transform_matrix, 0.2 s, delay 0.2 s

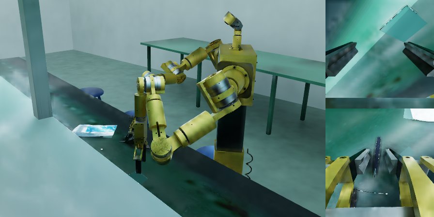R 530 30 18, 45 9 -89, 19 -98 0, 34. L 352 497 109, 1 2 -100, 1 -100 -2, 91. Camera 77 1766 859, 13 -93 -34, -99 -14 0
right matrix: 0.873 0.195 0.448 0.530 0.174 -0.981 0.087 0.030 0.456 0.002 -0.890 0.018; gripper: 0.034
left matrix: 1.000 0.014 0.014 0.352 0.013 -1.000 0.021 0.497 0.014 -0.021 -1.000 0.109; gripper: 0.091

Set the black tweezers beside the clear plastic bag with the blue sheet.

right gripper: 0.025
left matrix: 1.000 0.013 0.014 0.352 0.013 -1.000 0.021 0.497 0.014 -0.021 -1.000 0.110
